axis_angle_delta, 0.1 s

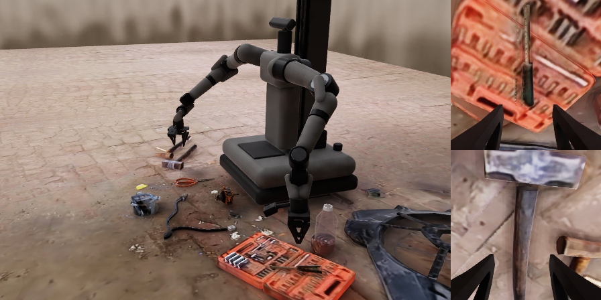R 347 -464 110, -1 -2 -100, 82 -57 0, 50. L 237 640 146, 1 12 -99, -49 -87 -11, 45. Camera 868 1701 882, -32 -88 -34, -94 34 0

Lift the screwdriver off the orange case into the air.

right position: 0.8 0.5 5.1; rotation: 0.00 0.04 1.00 1.0; gripper: 5.2
left position: -1.3 1.2 -5.0; rotation: -0.92 -0.03 0.38 2.2; gripper: 4.4
